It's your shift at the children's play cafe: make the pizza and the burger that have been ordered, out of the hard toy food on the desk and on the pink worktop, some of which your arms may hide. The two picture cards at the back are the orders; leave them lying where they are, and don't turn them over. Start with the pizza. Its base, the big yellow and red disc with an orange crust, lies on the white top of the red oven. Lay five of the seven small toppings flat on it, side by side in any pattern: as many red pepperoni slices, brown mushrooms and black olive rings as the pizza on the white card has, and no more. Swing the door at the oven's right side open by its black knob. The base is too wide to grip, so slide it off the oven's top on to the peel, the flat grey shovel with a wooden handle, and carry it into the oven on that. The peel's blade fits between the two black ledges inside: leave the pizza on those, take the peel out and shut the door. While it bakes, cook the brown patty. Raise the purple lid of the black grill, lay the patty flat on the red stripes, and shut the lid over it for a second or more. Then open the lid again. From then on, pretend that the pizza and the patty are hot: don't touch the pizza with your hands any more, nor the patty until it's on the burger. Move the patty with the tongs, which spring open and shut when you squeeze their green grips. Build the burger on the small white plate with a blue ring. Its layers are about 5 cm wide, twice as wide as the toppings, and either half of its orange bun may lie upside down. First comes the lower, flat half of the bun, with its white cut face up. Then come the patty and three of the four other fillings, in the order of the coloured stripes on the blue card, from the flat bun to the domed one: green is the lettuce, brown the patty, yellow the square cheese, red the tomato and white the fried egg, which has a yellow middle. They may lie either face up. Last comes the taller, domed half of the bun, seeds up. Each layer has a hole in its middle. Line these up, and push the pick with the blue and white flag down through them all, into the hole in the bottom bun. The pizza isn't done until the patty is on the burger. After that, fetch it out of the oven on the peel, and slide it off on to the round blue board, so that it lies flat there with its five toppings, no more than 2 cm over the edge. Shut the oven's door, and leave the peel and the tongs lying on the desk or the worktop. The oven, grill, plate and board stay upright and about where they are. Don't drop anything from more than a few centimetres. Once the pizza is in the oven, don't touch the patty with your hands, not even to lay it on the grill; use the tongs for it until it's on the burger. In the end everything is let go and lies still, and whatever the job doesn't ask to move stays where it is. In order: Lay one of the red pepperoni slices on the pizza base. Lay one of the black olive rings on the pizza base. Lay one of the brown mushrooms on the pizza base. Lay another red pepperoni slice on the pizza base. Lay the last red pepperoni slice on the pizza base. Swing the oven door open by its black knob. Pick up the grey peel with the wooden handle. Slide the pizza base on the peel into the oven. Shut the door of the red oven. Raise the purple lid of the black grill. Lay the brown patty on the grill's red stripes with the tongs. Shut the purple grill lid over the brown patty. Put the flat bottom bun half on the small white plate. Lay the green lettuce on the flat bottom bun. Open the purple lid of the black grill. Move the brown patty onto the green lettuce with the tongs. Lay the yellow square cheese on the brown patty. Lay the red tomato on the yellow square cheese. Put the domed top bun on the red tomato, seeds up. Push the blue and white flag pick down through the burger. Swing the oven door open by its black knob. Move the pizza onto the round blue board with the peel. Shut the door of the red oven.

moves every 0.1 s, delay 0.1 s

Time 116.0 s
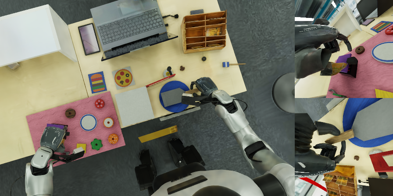C586 R569810285465593487465500594019e624760214 L403795229482598502490500401045e412723150

R599496518e558482504
R588486518502501498490e552479505
R569482515503500499490e541480504
R543486509e526486503
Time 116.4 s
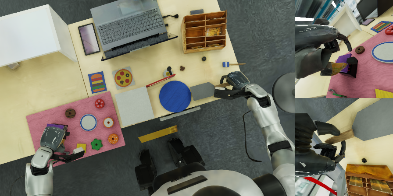C586 R603806292466593489466499594019e642754215 L403795229482598502490500401045e412723150

R518495504e511494501
R504500500
hold
hold
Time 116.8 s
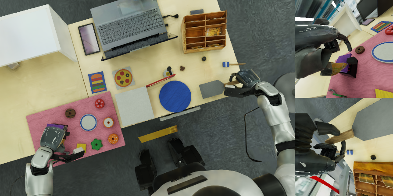C586 R607804294466594489466499594019e647752216 L403795229482598502490500401045e412723150

hold
R501510500
R501520500
R499525500
R498525500
R499517500
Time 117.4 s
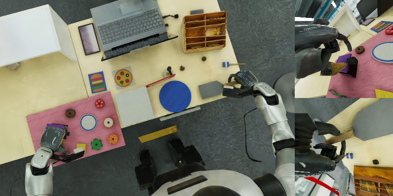C586 R608813293466594489466499594019e645753217 L403795229482598502490500401045e412723150

R499509500
R499503501501500500514
hold
R499500500500500500520
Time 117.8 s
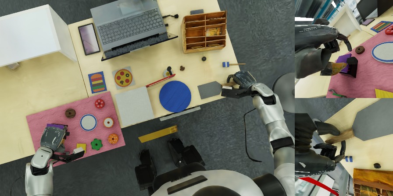C586 R607815294466594490466498594022e643753218 L403795229482598502490500401045e412723150

R500500500500500500512
R491482500501499500512
R482463501502498500508
R471458503504497500516
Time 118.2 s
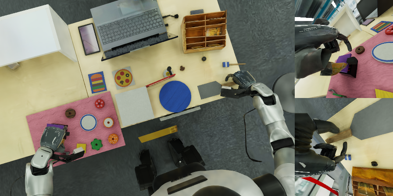C586 R603808293466594490465497594035e643753217 L403795229482598502490500401045e412723150

R464463503504497500514
R457465502504496501519
R456464503505496501514
R457464503505496501518
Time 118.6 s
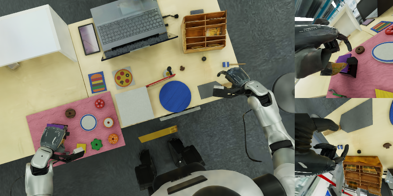C586 R588794294467594494461492592057e640755218 L403795229482598502490500401045e412723150

R457464503505496501513
R474477503503498501508
R491491502
hold
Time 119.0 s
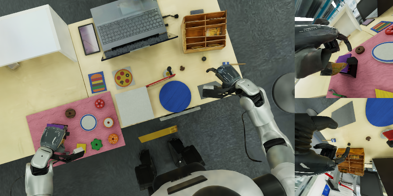C586 R577785295466594496458488590068e635756221 L403795229482598502490500401045e412723150

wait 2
R492504502e495501503
R470513506501499502500e483503509
R444522507504496502500e468505517
R425524505507493501500e458503523
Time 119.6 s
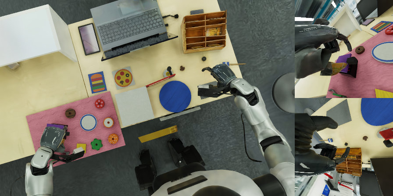C586 R566790297465594499457485589068e628757224 L403795229482598502490500401045e412723150

R419519502509491500500e455500525
R429511500509490499500e460497522
R454505499507493499500e473496515
R481501500503497499500e489498506
